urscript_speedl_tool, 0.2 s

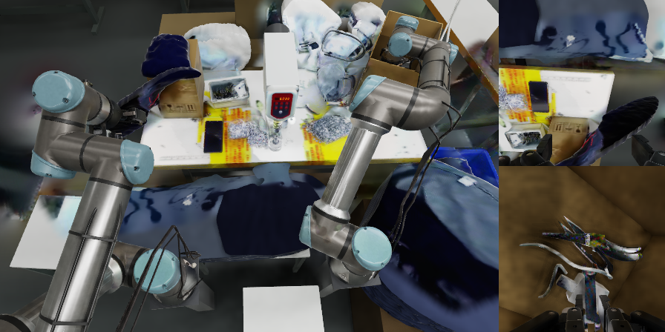R 538 1026 929, -13 95 -28, 11 -26 -96, 21. L -364 673 517, -4 89 45, -100 0 -8, 88. Camera 1096, -2 87 49, 100 2 0

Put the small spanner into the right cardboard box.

speedl(in_tool([0.000, -0.001, 0.005, 0.00, 0.00, 0.00]), a=5) # right
rq_move(154) # right
speedl(in_tool([0.000, 0.000, 0.000, 0.00, 0.00, 0.00]), a=5) # left
rq_move(0) # left
